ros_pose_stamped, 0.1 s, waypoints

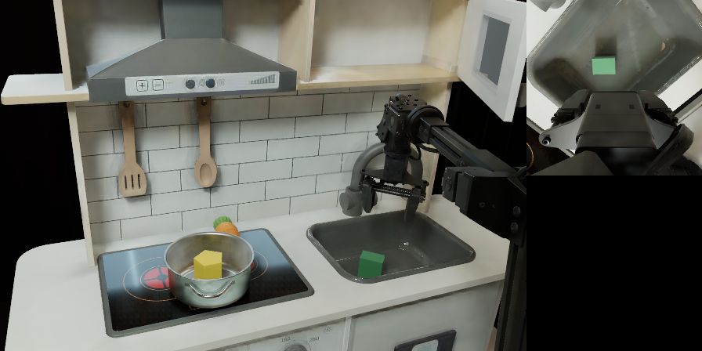R 329 -119 84, 6 -6 -100, -74 -67 0, 50. Camera -198 339 417, 83 -39 -39, -41 -91 3
pose: {position: {x: 0.3295, y: -0.1194, z: 0.0837}, orientation: {x: 0.913, y: -0.407, z: 0.038, w: 0.016}}
gripper: {position: 0.0500}

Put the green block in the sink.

finished: true
